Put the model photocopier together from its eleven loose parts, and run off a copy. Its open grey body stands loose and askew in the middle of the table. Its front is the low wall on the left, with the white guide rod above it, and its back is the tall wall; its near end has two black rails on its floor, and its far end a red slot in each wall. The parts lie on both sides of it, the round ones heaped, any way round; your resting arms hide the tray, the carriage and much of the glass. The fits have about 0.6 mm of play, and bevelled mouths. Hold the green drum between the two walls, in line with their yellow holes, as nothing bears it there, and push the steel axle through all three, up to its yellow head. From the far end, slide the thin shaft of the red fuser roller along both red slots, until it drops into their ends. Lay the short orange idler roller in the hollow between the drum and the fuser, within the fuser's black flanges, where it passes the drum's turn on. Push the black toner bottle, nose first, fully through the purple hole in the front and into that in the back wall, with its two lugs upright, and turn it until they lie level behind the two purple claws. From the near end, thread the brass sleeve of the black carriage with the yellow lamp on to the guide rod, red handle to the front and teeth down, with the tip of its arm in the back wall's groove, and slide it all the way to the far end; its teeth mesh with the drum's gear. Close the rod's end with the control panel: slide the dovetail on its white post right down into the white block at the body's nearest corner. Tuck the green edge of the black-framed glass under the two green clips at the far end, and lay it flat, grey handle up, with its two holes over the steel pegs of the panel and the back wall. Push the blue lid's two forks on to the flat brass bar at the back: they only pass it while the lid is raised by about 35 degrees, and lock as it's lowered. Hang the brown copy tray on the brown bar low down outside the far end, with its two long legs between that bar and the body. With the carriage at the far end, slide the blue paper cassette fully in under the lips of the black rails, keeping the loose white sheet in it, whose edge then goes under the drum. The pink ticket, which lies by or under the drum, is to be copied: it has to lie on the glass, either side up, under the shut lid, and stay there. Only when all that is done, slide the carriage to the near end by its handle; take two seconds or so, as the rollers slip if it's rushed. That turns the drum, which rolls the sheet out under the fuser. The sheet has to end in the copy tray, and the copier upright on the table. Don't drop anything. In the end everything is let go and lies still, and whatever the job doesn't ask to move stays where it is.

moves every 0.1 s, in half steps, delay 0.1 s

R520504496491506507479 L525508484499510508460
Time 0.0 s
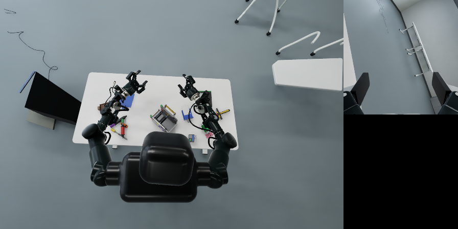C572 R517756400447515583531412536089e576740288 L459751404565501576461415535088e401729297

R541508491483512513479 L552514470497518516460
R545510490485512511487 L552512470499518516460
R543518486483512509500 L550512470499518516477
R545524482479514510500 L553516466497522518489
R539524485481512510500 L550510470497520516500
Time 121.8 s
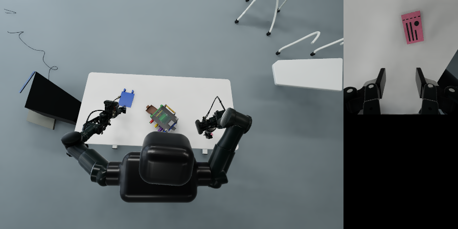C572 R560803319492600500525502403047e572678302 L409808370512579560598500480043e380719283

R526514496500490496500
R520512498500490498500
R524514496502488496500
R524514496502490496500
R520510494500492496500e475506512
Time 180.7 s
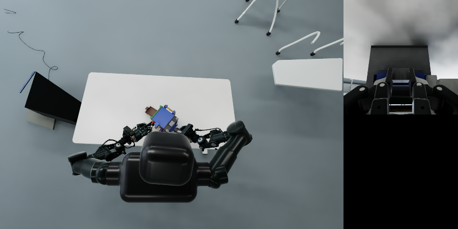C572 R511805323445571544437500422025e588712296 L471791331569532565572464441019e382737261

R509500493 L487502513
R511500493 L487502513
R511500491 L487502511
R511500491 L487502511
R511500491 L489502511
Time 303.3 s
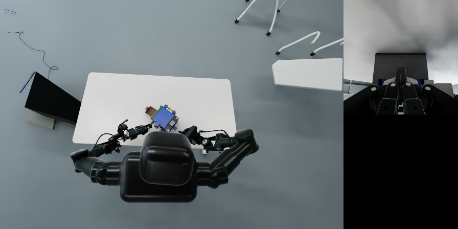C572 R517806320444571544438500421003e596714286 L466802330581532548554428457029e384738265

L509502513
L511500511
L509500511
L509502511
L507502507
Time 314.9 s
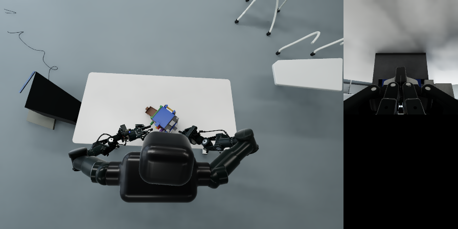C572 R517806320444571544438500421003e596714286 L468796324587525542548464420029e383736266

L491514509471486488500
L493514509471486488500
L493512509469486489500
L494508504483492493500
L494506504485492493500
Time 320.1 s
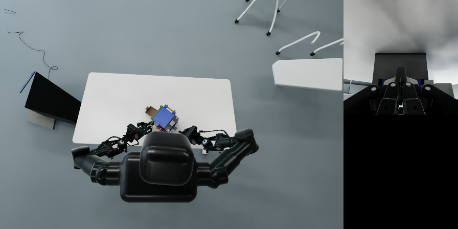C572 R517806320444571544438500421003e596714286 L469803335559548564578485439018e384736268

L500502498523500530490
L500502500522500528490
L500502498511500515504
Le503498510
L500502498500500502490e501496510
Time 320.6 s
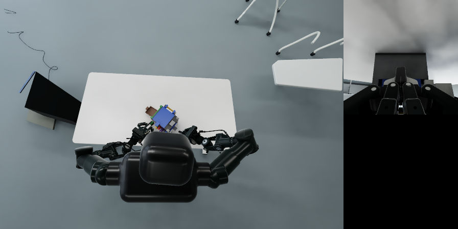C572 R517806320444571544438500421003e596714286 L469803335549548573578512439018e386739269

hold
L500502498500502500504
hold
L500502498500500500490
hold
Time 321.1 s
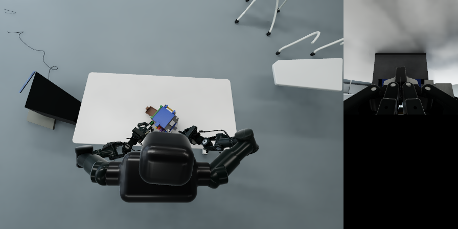C572 R517806320444571544438500421003e596714286 L469803335549548573578512439018e386738270

L500502498500500500504
L500500498502500500514
L500498500504500498507
hold
hold
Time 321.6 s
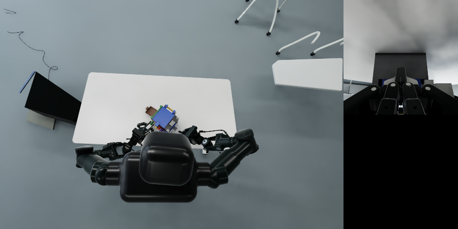C572 R517806320444571544438500421003e596714286 L469803335549547573578512439026e386738269

L502496500491500487500
L504496500480500474500
L496496504477500470500
L496496504480500472500
L496496504480500472500
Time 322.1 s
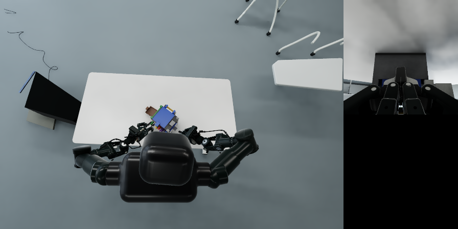C572 R517806320444571544438500421003e596714286 L470803334558547566578488439025e385736269

L496498504480500472500
L496498504480500472500
L497496506480498472500
L497496506480498472500
L496500504478500472500
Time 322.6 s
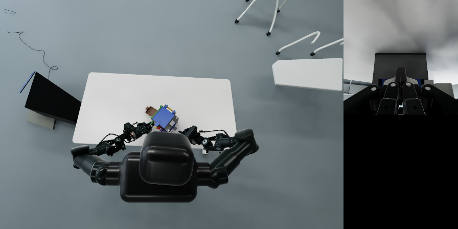C572 R517806320444571544438500421003e596714286 L470802334571542556570455445025e384736269

L498500502478500472500
L498498504480498472500
L498500504479498470500
L498500504477500470500
L498502504487500485500
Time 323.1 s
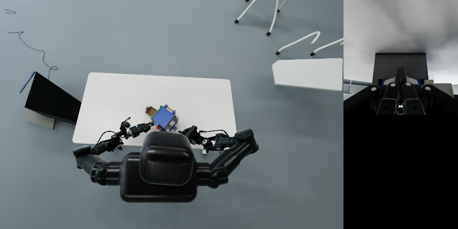C572 R517806320444571544438500421003e596714286 L470802334582532548553426458025e386738269

L498500506
L500498504
L500498504
L500496504
L500498504
hold
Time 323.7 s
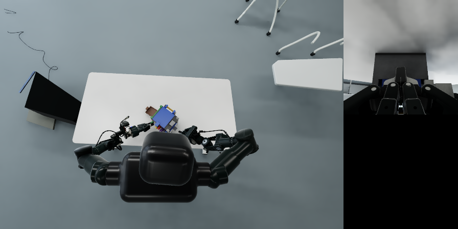C572 R517806320444571544438500421003e596714286 L470802334583531547550423461025e387739269

hold
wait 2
L500500500500500500486
L500500500500500500486
L500500500500500500492
L500500500500498500494
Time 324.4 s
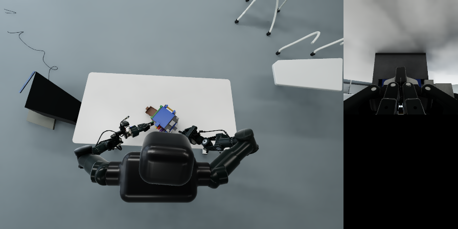C572 R517806320444571544438500421003e596714286 L470802334583530547550423461018e387739269

L500500500500500500494
L500500500500500500494
L500500500500500500504
hold
L500502500509500513500
L500504502516500527500
L498504502521500530500
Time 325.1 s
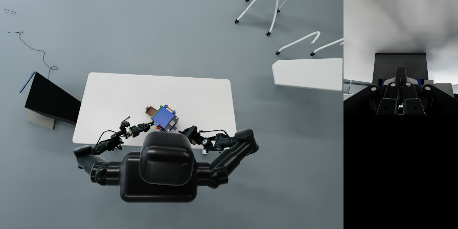C572 R517806320444571544438500421003e596714286 L470802334581534548555429457018e386738269

L498502502523502532500
L498502502523500532500
L498502502523500530500
L498502502522500528500
L498502502523500530500
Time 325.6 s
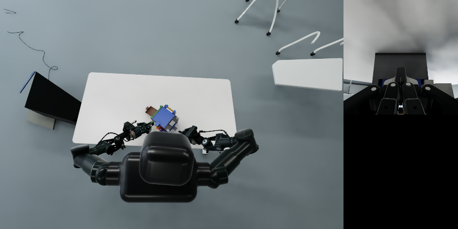C572 R517806320444571544438500421003e596714286 L469803335571543555570455445018e384735270

L498502502523500530500
L498500502523500530500
L500500500523500530500
L500500500523500530500
L500500500522502528500
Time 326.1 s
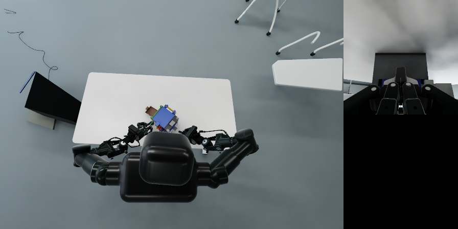C572 R517806320444571544438500421003e596714286 L469803335556549567579493439018e384736271

L500500500522502528500
L500500500511500517500
hold
hold
hold
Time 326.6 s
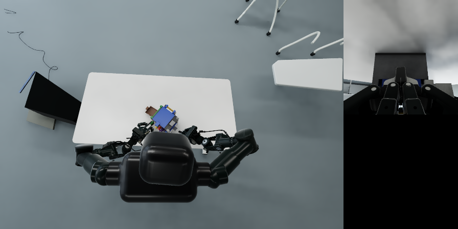C572 R517806320444571544438500421003e596714286 L469803335549549572578512439018e386737271

hold
L498502502
L496502502
L494502504502500498514
L493502507504500498500
L494504502500500494500
L500508498493500491492
L496508498493500493490
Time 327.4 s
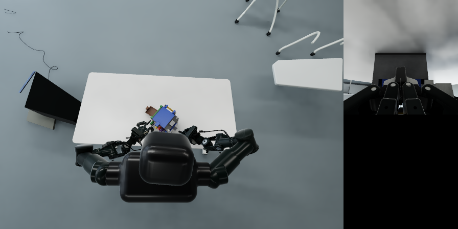C572 R517806320444571544438500421003e596714286 L468803336551547572578509438029e386737271

L496508500496500494494
L496508500
L494510502
L494510502498498498500
L494510502e503496510
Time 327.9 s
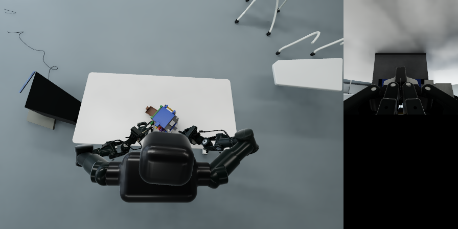C572 R517806320444571544438500421003e596714286 L469805336554547570578504438022e386737271

L494510502498498498500e503496512
L496510502
L496506502
L496504502
L496502502
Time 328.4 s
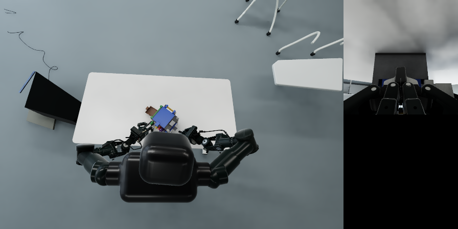C572 R517806320444571544438500421003e596714286 L469806336554547570579502438022e387737273

L494502502
L496502502
L496502502
L496502500
L496502500
L496502500
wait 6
L500500498500500500510
L504500496500500500510
L505492494502502504506
L509482491504502506500
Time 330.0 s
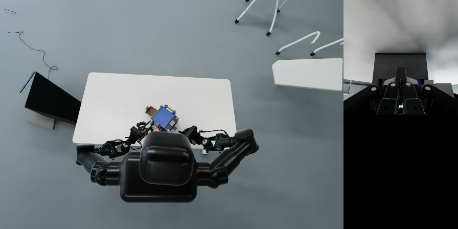C572 R517806320444571544438500421003e596714286 L468806336553547571579503439031e387737273

L509478491500502500500
L509480491498502494500
L507488493489502485500
L510492495480502476500
L506494500480502472500
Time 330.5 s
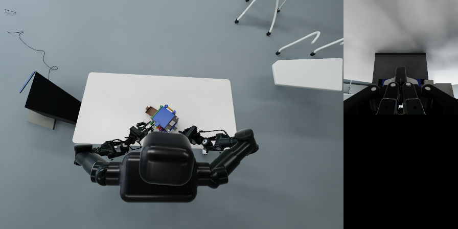C572 R517806320444571544438500421003e596714286 L469803335555548568579495439031e385735272

L504494500482502471500
L504496498482502473500
L504496498480502474500
L504496498480502472500
L504498496480500472500
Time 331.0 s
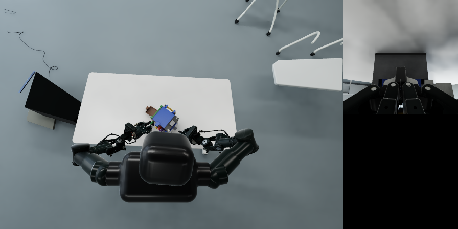C572 R517806320444571544438500421003e596714286 L469803335566545560575467442031e384734272

L505500494480500472500
L509498493480502472500
L510498495478502472500
L510496495478502472500
L510496495480502472500
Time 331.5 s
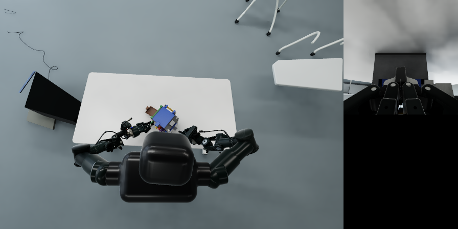C572 R517806320444571544438500421003e596714286 L469803335578537551561436453031e385736271

L508496495480502472500
L508498495489502483500
L508498495498502494500
L509496493
L510494495
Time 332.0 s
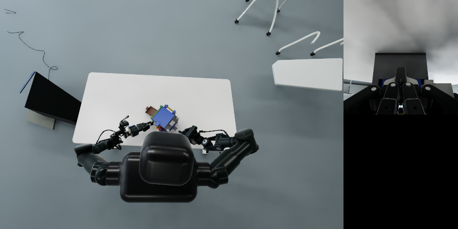C572 R517806320444571544438500421003e596714286 L468803335582531547551424461031e387738272

L510494495
L510494495
L508496495
L504498498
hold
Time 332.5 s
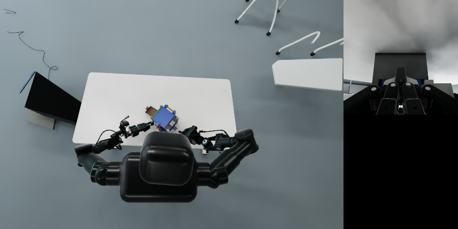C572 R517806320444571544438500421003e596714286 L469802335583530547550423460031e387738272

hold
hold
L500500500500500500480
L500500500500500500480
L500500500500500500487
L500500500500500500494
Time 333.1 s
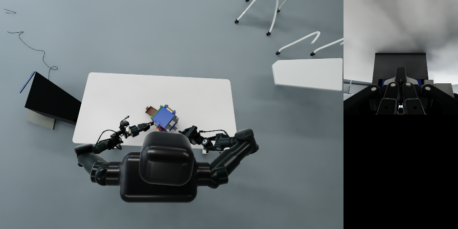C572 R517806320444571544438500421003e596714286 L470802335583530547550423460018e387738272

L500500500500500500494
L500500500500500500494
L500500500500500500504
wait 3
L500502500507500513500
L500506500516500529500
L498504502521500532500
L498504502523500530500
L498504500523500530500
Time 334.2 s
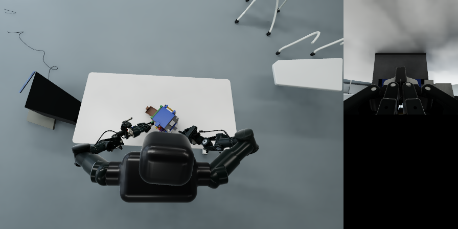C572 R517806320444571544438500421003e596714286 L470802335578538550561437453018e385735272

L498504500523500530490
L498504500523500530490
L498502500521500530504
L498502500521500530500
L498502500523500530500
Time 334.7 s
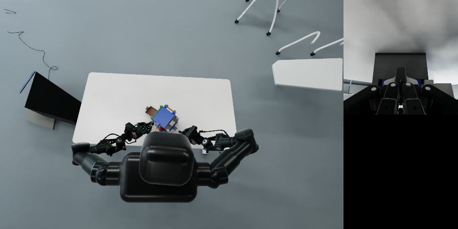C572 R517806320444571544438500421003e596714286 L469803335566546559575467442018e383733273

L500502500523500530500
L500502500523500530500
L500502500523502530500
L500502500523502530500
L500502500511500517500
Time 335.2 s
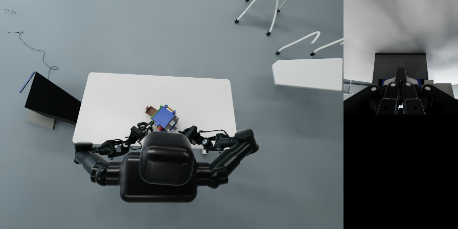C572 R517806320444571544438500421003e596714286 L469803335552548571578507438018e386735274

hold
hold
hold
L500500500500500496514
L500498500502500494511
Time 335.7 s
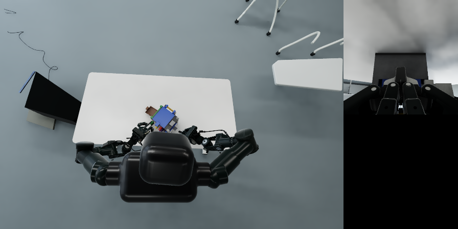C572 R517806320444571544438500421003e596714286 L469803335550548572578512438019e386736275

L500498500502500496507
L500500498
L489500483
L475500468
L475498462500508496500
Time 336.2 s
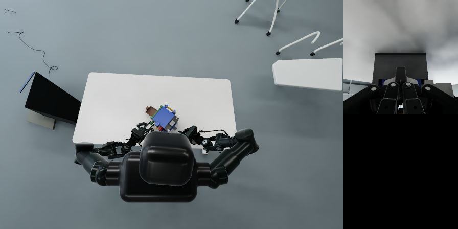C572 R517806320444571544438500421003e596714286 L468802333551546572578511438028e385735273

L485492465499516492500
L498484474503522490500
L506480481505528488500
L511478485505532486500
L509478487505530486500
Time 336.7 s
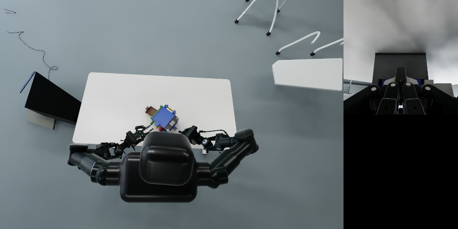C572 R517806320444571544438500421003e596714286 L468799325569539561565504424028e381730272

L509480487505530486500
L511480487505530486500
L517478487505530488500
L523478482505528488500e508514495
L515486491503516492500e505518484
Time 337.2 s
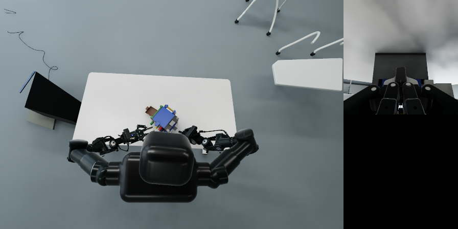C572 R517806320444571544438500421003e596714286 L473793321588527540541500409028e381728276

L511500493
L517500489
L519498488
L515498489e503514482
L513498489e502516478
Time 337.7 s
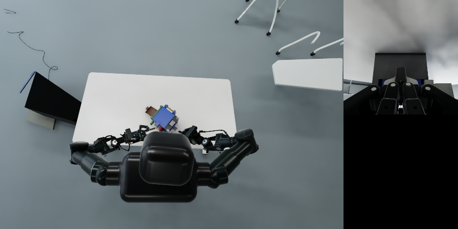C572 R517806320444571544438500421003e596714286 L477792319590525536537500407028e382731273

L511498491
L513498491
L511498493
L506498496
hold
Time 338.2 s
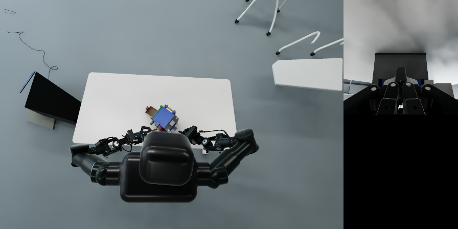C572 R517806320444571544438500421003e596714286 L480792317590525536538500407028e383733271

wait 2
L508500505
L515498515
L518498521
L518498521
L514498519
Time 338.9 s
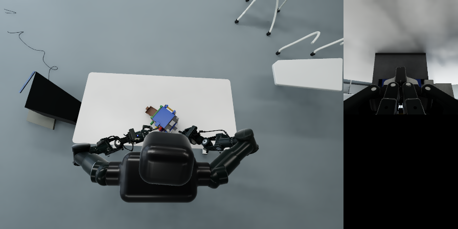C572 R517806320444571544438500421003e596714286 L482792319590525536538499407028e384734272

L508498519
L497500518
L489500515
L485498515
L483498517e497502492
